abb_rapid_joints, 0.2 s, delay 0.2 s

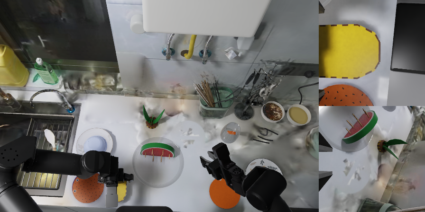R joints 15 -63 -20 -143 -83 64 -13, 369 -231 178, 58 40 -71, 57 -82 0, 32. L joints -104 48 -133 -130 -20 1 -60, 281 145 47, 1 0 -100, -10 100 0, 106. Camera 52 -26 1252, 45 0 -89, 5 -100 2
T_ROB_R: MoveAbsJ [14.9,-62.5,-20.5,-143.0,-82.6,63.9,-12.6], vmax, fine, tool0;
T_ROB_R: g_MoveTo 31.8;
T_ROB_L: MoveAbsJ [-104.0,47.9,-133.1,-130.2,-19.6,0.8,-59.8], vmax, fine, tool0;
T_ROB_L: g_MoveTo 106.1;

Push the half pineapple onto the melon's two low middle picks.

T_ROB_R: g_MoveTo 32.3;
T_ROB_L: MoveAbsJ [-102.2,46.8,-133.7,-128.7,-20.7,1.3,-58.6], vmax, fine, tool0;
T_ROB_L: g_MoveTo 106.5;
